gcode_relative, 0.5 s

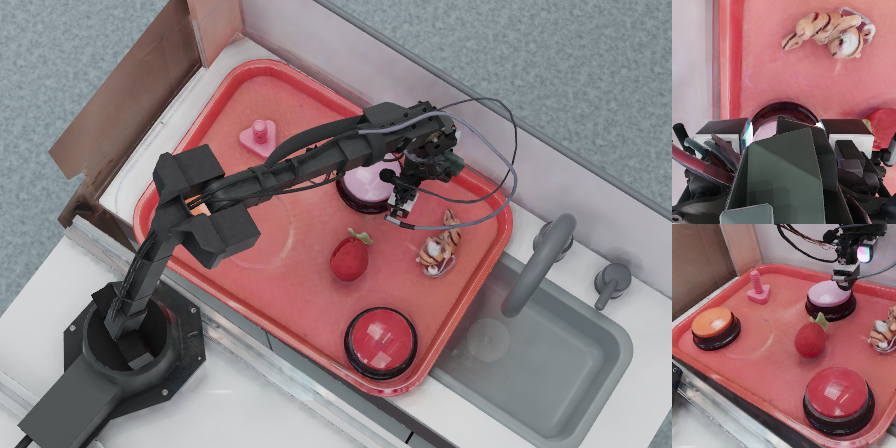R 351 -127 95, 1 0 -100, -97 -25 -1, 42. Camera -36 -329 1341, 22 18 -96, 64 -77 0

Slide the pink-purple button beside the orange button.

G91 G1 X0.8 Y1.6 Z-41.8 A0.0 B0.0 C-0.1 S42.4
